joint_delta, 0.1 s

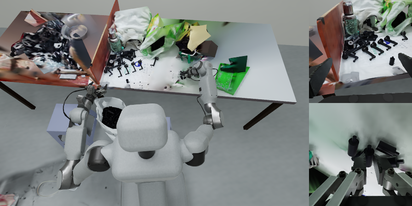R joints -15 57 12 65 151 18 75, 701 -306 14, 47 35 -81, -86 37 -35, 16. L joints 75 -48 -49 -121 -46 33 10, 543 322 176, 93 -27 -24, -27 -96 0, 100. Camera -166 -37 1136, 48 -1 -88, -5 -100 -2

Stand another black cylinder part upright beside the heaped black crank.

R500495502516500510511491
